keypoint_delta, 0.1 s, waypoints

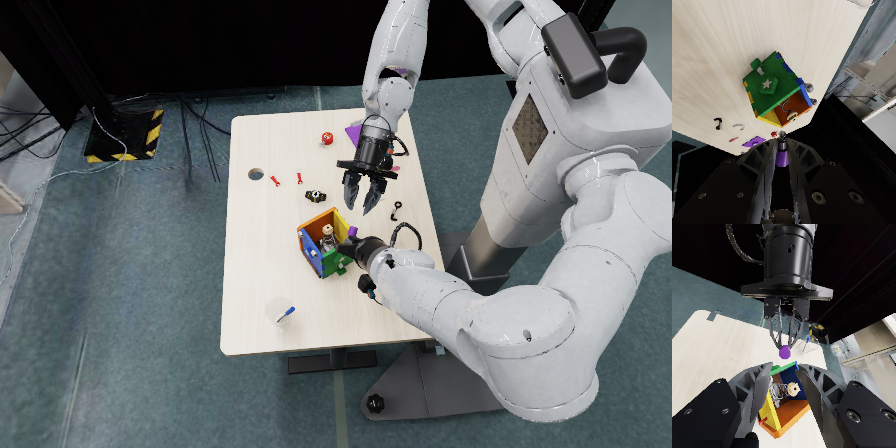R 46 826 526, -24 64 -73, -90 -43 -9, 34. L 33 864 464, -36 64 68, -90 -42 -8, 9. Camera 1071, 0 86 50, 100 0 0

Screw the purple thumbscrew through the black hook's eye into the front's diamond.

R503497497504502500496499500 L500500501508503499491495498
